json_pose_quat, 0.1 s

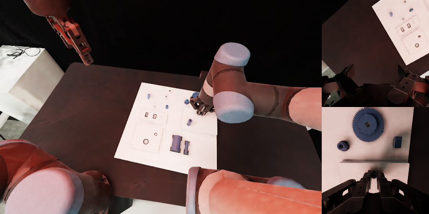R 317 -152 44, -1 0 -100, -17 -99 0, 11. L 332 248 309, 2 1 -100, -67 -74 -2, 85. Camera 26 23 548, 52 0 -85, 3 -100 2
{"right": {"position": [0.317, -0.152, 0.044], "rotation": [0.001, 0.996, -0.086, -0.003], "gripper": 0.011}, "left": {"position": [0.332, 0.248, 0.309], "rotation": [0.010, -0.932, 0.362, -0.008], "gripper": 0.085}}

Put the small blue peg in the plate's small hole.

{"right": {"position": [0.318, -0.151, 0.049], "gripper": 0.000}}
